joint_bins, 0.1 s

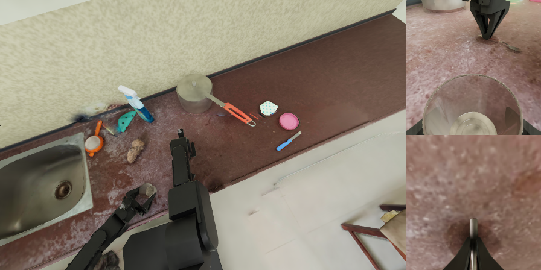R joints -29 13 9 -40 -17 -1 68, 576 -308 12, 0 -1 -100, -10 -99 1, 6. L joints 7 2 -36 52 -7 -15 15, 470 -110 37, 58 -76 -29, -80 -60 -1, 60. Torso joints 0. Base. Camera 351 -360 773, 37 -7 -92, -29 -95 -5

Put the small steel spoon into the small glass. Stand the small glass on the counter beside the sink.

129 128 128 124 128 128 132 0 128 128 128 130 128 127 124 123 128 128 128 128
